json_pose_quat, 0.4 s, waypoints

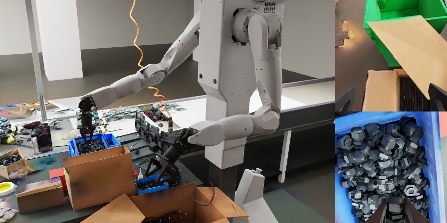R 687 -317 193, 5 10 -99, 94 -35 1, 21. L 601 303 275, 79 10 -61, 0 -99 -15, 89. Base. Head -20 60. Camera 1089 1301 958, -46 -82 -34, -87 48 0
{"right": {"position": [0.687, -0.317, 0.193], "rotation": [0.026, -0.819, -0.571, -0.050], "gripper": 0.021}, "left": {"position": [0.601, 0.303, 0.275], "rotation": [0.070, -0.897, 0.031, -0.435], "gripper": 0.089}, "base": [0.000, 0.000, 0.000], "head": [-0.344, 1.055]}

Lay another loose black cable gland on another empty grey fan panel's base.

{"right": {"position": [0.684, -0.315, 0.192], "rotation": [0.026, -0.819, -0.570, -0.049], "gripper": 0.007}}
